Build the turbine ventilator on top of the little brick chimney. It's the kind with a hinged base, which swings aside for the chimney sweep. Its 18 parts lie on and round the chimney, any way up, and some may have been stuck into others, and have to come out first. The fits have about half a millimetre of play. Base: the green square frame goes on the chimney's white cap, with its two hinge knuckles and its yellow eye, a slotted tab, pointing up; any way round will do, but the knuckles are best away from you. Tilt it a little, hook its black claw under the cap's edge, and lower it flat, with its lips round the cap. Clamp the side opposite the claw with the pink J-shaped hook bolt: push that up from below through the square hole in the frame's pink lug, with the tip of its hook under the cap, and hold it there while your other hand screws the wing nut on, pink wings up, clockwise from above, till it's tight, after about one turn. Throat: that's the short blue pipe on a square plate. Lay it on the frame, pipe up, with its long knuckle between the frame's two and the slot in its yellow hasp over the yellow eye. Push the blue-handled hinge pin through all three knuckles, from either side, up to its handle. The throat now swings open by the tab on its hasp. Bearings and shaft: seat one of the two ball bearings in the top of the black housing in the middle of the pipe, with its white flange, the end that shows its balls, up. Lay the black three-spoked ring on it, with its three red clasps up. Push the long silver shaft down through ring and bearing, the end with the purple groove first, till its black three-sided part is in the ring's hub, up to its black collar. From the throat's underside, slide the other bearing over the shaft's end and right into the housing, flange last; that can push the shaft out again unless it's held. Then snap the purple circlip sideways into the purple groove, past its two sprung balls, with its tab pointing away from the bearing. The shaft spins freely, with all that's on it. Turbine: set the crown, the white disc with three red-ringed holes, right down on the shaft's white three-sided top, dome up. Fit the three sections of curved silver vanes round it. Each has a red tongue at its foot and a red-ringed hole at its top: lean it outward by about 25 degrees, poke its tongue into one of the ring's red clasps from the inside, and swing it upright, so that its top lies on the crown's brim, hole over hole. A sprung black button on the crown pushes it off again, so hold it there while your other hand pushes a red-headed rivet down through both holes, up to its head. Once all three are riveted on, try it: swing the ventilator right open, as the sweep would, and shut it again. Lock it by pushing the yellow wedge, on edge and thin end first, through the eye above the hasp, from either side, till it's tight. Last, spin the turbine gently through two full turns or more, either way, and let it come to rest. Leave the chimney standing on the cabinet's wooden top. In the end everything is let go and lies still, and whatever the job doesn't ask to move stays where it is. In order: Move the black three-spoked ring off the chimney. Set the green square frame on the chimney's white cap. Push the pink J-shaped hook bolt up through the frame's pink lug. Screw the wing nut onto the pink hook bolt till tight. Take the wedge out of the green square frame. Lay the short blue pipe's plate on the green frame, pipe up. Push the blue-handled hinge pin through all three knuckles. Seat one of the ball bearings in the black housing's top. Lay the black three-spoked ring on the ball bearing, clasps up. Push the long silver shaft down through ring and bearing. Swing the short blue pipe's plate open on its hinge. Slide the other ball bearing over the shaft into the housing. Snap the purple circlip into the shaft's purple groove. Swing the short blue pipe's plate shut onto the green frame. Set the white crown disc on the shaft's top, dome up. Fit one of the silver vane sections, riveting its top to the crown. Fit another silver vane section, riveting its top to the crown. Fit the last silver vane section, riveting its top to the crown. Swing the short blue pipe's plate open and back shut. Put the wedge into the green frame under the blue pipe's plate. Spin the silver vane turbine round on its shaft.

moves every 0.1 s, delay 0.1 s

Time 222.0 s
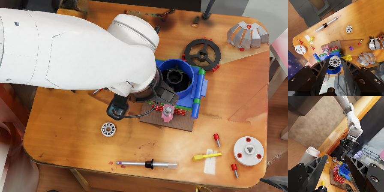C567 R547677280407492536532436570051e621605245 L504690333515597520417502555032e437578295

L513499510500504500490e515499503
L512498510501504500490e515498503
L510499509501503500490
L505499507
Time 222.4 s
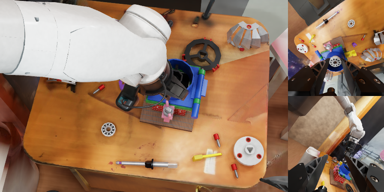C567 R547677280407492536532436570051e621605245 L509690337517597519420502560032e442578296

L505501505500502500490
L507501506
L507502507500502500490
L507501507
